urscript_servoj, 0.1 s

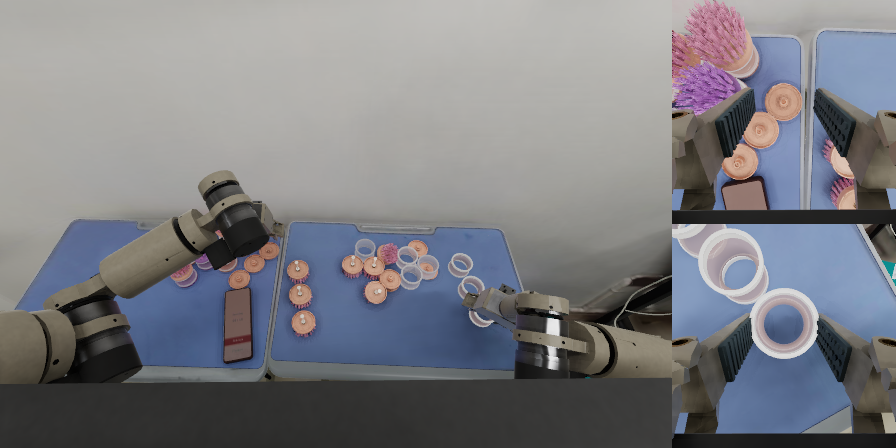R joints 127 -77 15 111 19 -114 -70, 342 -332 38, 32 -20 -93, -55 -83 -1, 48. L joints -120 -106 148 -77 1 95 -58, 525 171 80, 36 -1 -93, -2 -100 0, 49. Base. Head 0 53. Camera 78 0 721, 60 -1 -80, -1 -100 0
servoj([2.2212, -1.3375, 0.2559, 1.9456, 0.3339, -1.9846, -1.2145]) # right
rq_move(94) # right
servoj([-2.1011, -1.8549, 2.5774, -1.3368, 0.0095, 1.6565, -1.0074]) # left
rq_move(91) # left
set_base([0.000, 0.000, 0.0000])
set_head([0.0004, 0.9197])

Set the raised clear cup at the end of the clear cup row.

servoj([2.2191, -1.3337, 0.2532, 1.9444, 0.3316, -1.9773, -1.2161]) # right
rq_move(144) # right
rq_move(92) # left
set_base([0.000, 0.000, 0.0003])
